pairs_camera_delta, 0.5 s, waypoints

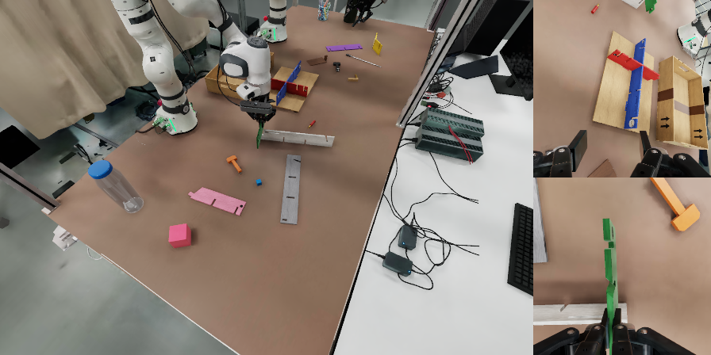R -23 -238 1073, 2 59 81, -99 -13 11, 7. L 437 -826 1268, -63 66 41, -78 -51 -37, 60. Camera 858, -2 -59 -81

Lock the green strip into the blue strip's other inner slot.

R: position x=+79 y=-175 z=+44 rotation rx=-0.2 ry=-17.2 rz=-24.3 grip=-7 | L: position x=+0 y=+0 z=+0 grip=-1
